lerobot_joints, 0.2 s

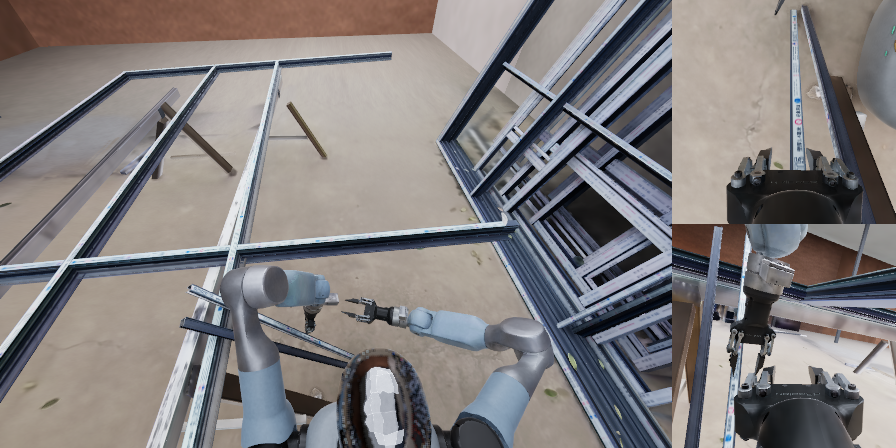R joints -159 -43 90 94 61 38 -12, 482 43 641, 26 97 -5, 95 -24 21, 47. L joints 106 82 -47 -102 -86 32 29, 434 201 561, 0 20 -98, -99 -12 -2, 47. Camera -65 56 1669, 70 2 -71, 0 -100 -2
{"right_j1.pos": -158.9, "right_j2.pos": -42.9, "right_j3.pos": 90.5, "right_j4.pos": 93.6, "right_j5.pos": 61.2, "right_j6.pos": 38.2, "right_j7.pos": -11.5, "right_grip.pos": 45, "left_j1.pos": 105.5, "left_j2.pos": 81.9, "left_j3.pos": -47.1, "left_j4.pos": -102.5, "left_j5.pos": -86.5, "left_j6.pos": 32.3, "left_j7.pos": 28.6, "left_grip.pos": 45}

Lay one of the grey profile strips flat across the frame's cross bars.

{"right_j1.pos": -159.3, "right_j2.pos": -43.7, "right_j3.pos": 90.5, "right_j4.pos": 93.9, "right_j5.pos": 60.4, "right_j6.pos": 38.1, "right_j7.pos": -10.0, "right_grip.pos": 45, "left_j1.pos": 106.4, "left_j2.pos": 82.5, "left_j3.pos": -47.5, "left_j4.pos": -102.9, "left_j5.pos": -86.9, "left_j6.pos": 32.7, "left_j7.pos": 27.7, "left_grip.pos": 45}
